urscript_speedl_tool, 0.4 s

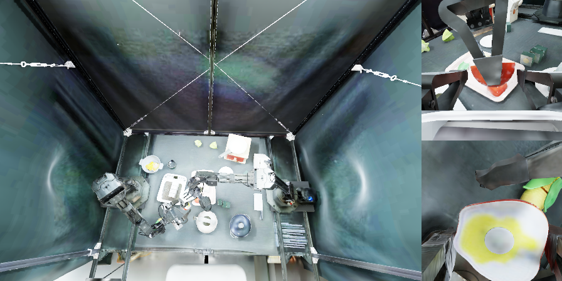R -111 1094 137, -31 79 -53, -59 -60 -54, 50. L -114 1098 136, 72 32 62, 63 10 -77, 63. Camera 1238, 2 90 44, 100 -2 0

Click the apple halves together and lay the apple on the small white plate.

speedl(in_tool([-0.001, 0.000, 0.001, 0.00, 0.00, 0.00]), a=5) # right
rq_move(84) # right
speedl(in_tool([0.005, 0.002, -0.009, 0.00, -0.01, -0.01]), a=5) # left
rq_move(33) # left
